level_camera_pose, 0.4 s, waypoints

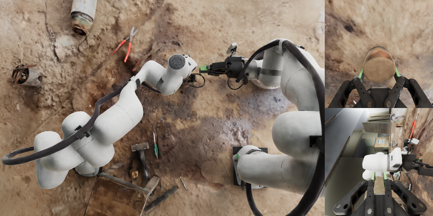R 26 836 267, -99 -15 2, -15 99 1, 30. L -77 1079 274, 0 100 0, 100 0 -2, 90. Camera 1122, -18 98 11, 98 18 0
R507709317401485502485599501030 L481770319500600500600500498090

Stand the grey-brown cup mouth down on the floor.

R507709317401484502484599501030 L480755314500600500600500498091
